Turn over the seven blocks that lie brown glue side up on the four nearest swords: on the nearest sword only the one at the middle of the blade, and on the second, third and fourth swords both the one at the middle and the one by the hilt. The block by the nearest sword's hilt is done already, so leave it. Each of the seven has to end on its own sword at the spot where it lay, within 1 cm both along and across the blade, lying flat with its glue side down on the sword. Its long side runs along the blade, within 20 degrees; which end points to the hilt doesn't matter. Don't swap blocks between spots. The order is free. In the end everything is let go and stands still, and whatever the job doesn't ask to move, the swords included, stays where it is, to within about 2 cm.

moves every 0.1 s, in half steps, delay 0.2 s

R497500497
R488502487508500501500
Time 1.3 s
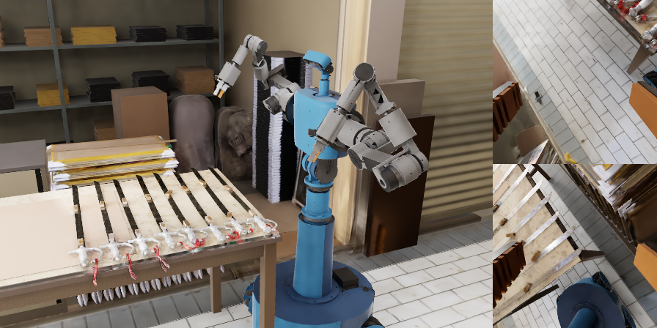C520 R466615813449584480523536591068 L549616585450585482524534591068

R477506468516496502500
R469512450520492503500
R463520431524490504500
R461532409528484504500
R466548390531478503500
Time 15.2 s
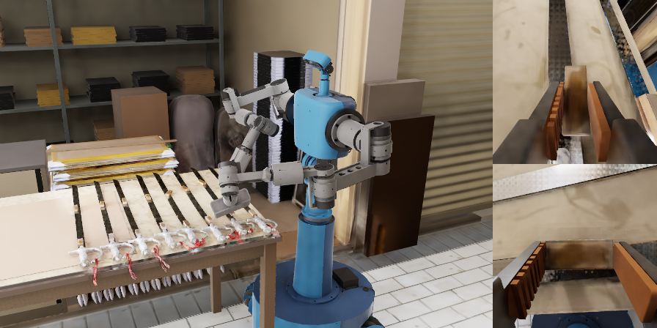C520 R480692721453584473479519596040 L487689651498561579591468527014

R495498502486532493500 L502490501500482477500
R495498502488534493500 L501492498499480474500
R497498503486534493500 L503492499499480474500
R497496503485532495500 L503494499500482477500
R494496504487534495500 L501494498500482477500
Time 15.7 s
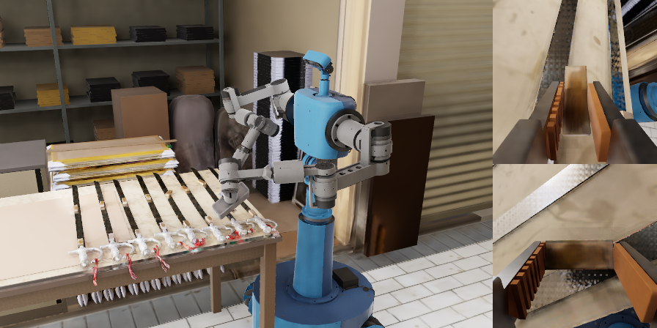C520 R479691722451584478513532594040 L487687652499561579574447542014

R495498502485534495500 L502496501501482475500
R497498501485534495500 L502496501499482474500
R495498502485534495500 L503496499499480474500
R495498502484534496500 L503496499500480477500
R496498505486534497500 L503500499501482475500
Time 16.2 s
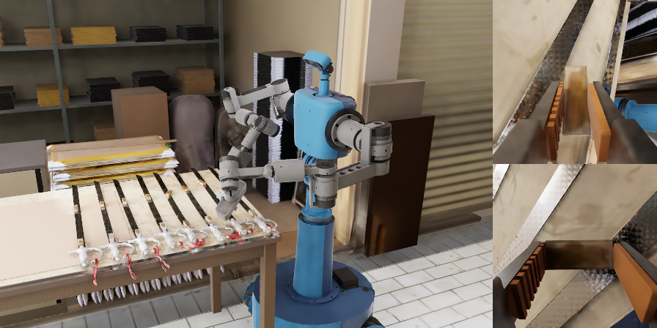C520 R477691723449584482544543579040 L488685652499562579550432554014

R497498503486532497500 L501500498499482474500
R495498502484534496500 L502500501498482476500
R495498502484534496500 L502500501498482476500
R497498503484532498500 L502500501499480474500
R497498503484534498500 L502502501499480474500
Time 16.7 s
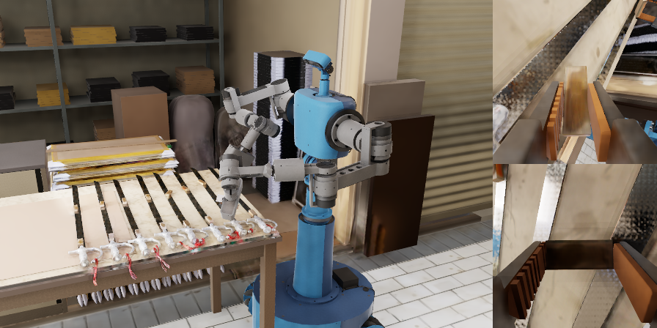C520 R476690724447584487568551553040 L488685652500563578522424561014

R495498502484534498500 L502502501498482476500
R495500502484532498500 L503502499498482476500
R495500502484534498500 L503500499498480476500
R497498503484534498500 L504500499498480476500
R497498503483532500500 L503502499496482475500
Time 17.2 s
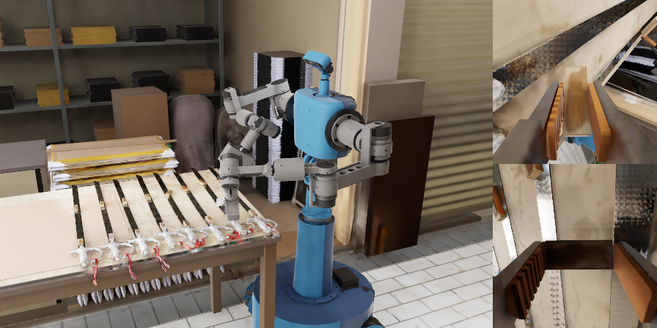C520 R475690725445583491581556520040 L489685651501564577491423564014

R495500502483534500500 L502502501497482473500
R495500502483534500500 L504502501498482476500
R497500503485532501500 L503504499498480476500
R497502503485532501500 L503504499496480475500
R495502502482534502500 L503502499496482475500
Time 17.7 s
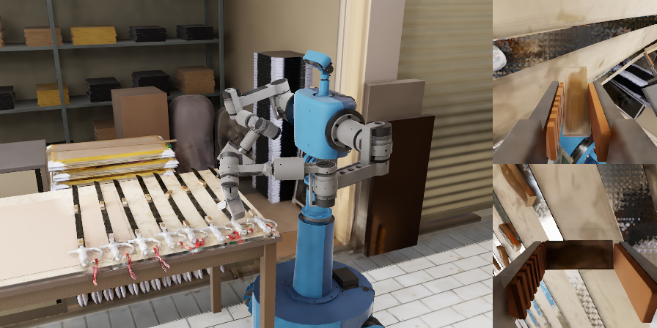C520 R473690726443582496582556484040 L490686652502565576461431561014

R495500502482534502500 L504502501496482475500
R497500503482532502500 L504504501494480475500
R497500503482532502500 L504504499494480476500
R496502505482532502500 L504504499494482476500
R495502502482532504500 L503504499494482475500
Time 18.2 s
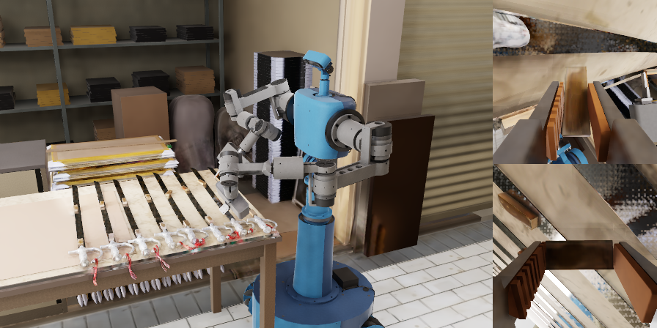C520 R472690726441581501570551450040 L491687651504568573434446553014

R495502502482532504500 L504504499494480475500
R497504503482532504500 L504504501494482476500
R497504503483532505500 L504504499491482478500
R497504503483532505500 L505504498491482478500
R495506502482532504500 L504504499492486480500
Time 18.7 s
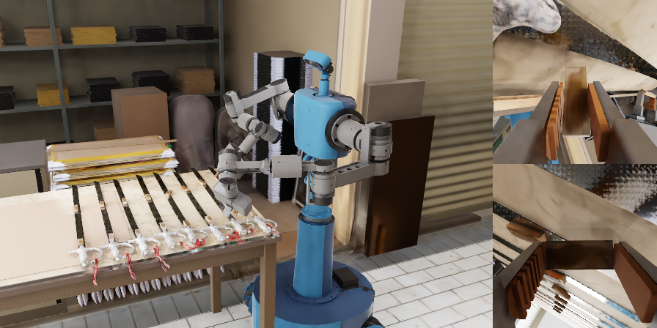C520 R471691727440580506548542423040 L491688651507571570415467542014

R495506502482532504500 L504504499492488482500
R497504503481532506500 L504504499493490485500
R497504503483530506500 L504504499493492489500
R497504503483528505500 L504504501493494491500
R497504503485526505500 L502502501493496491500
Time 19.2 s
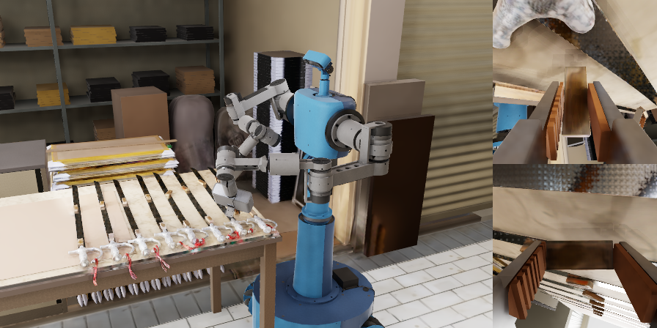C520 R469692728438578511517527405040 L493689651511575565406487531014

R497504503487522506500 L503502499495496492500
R497504501488520504500 L504502499494496494500
R497504501488520504500 L503504499494496494500
R497502501488520504500 L502504501494498494500
R497502501488518504500 L502502501494498494500
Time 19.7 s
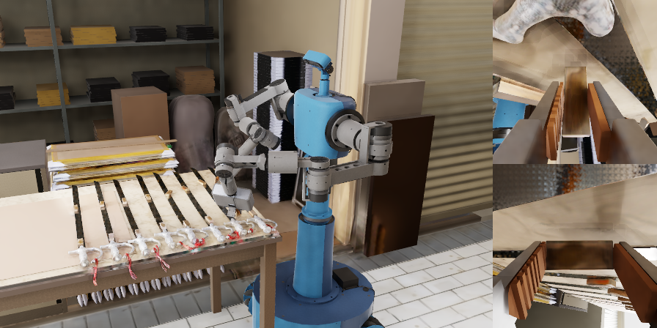C520 R468693729438577514497515401040 L493690650514578562404494528014

R497502501488518504500 L502502501495500496500
R499504502490518505500 L502504501496500499500
R499504502492514504500 L502504501
R499504502492510504500 L503504499498500499500
R500504500497506503500
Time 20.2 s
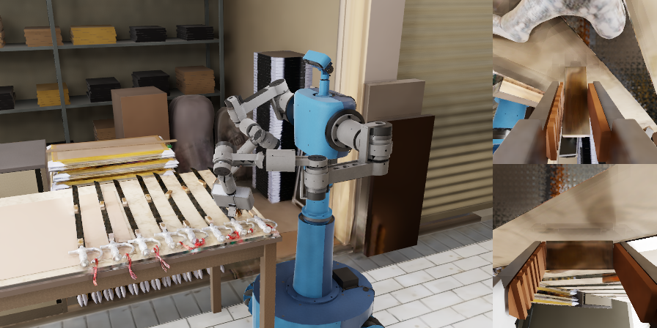C520 R468694729437576517479504402040 L494691651516580558404499528014

R500506500 L500504500
R500504500 L500504500
R500504500 L500504500
hold
R500502500 L500502500
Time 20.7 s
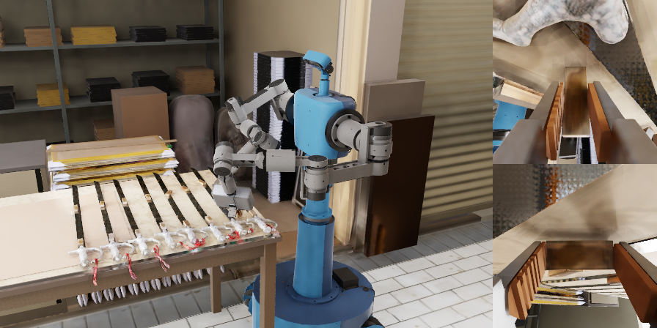C520 R467695730437576517475502403040 L494691650516580558404500527014

R500504500 L500504500
hold
hold
hold
hold
